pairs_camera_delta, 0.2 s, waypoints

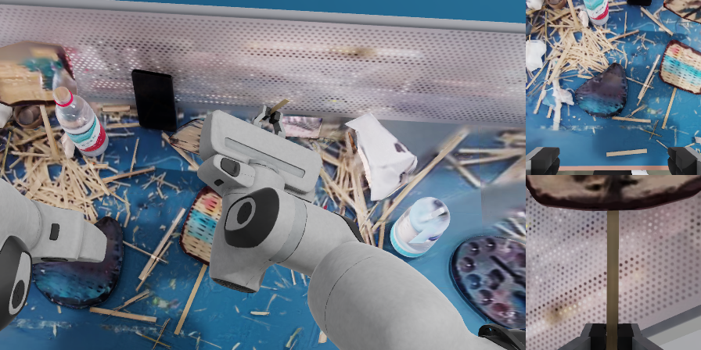R 12 -95 1053, 19 -90 40, -86 -35 -37, 8. L -319 112 963, 1 31 95, 100 6 -3, 78. Camera 1252, 0 -32 -95

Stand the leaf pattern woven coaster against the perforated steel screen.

R: position x=-9 y=-71 z=+42 rotation rx=-0.7 ry=+6.7 rz=-11.3 grip=-8
